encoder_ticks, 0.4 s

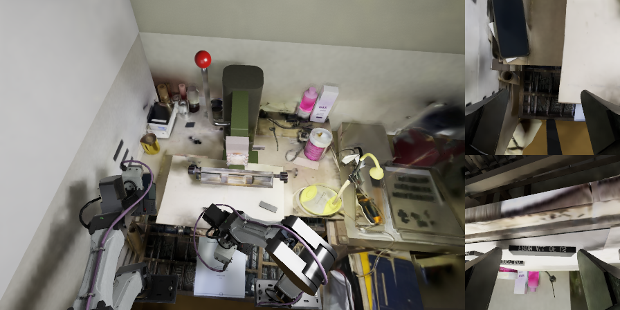R joints 52 92 40 -34 18 -105, 224 -82 14, 28 -14 -95, 41 91 -1, 87. L joints 14 53 33 -26 10 10, 253 267 114, 70 -1 -71, 0 -100 1, 87. Camera -83 -37 947, 54 0 -84, 4 -100 2
2638,3100,2508,1663,2250,853,87,2204,2653,2420,1753,2162,2159,87

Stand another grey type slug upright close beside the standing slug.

2638,3100,2514,1661,2240,860,87,2204,2653,2420,1753,2162,2159,87
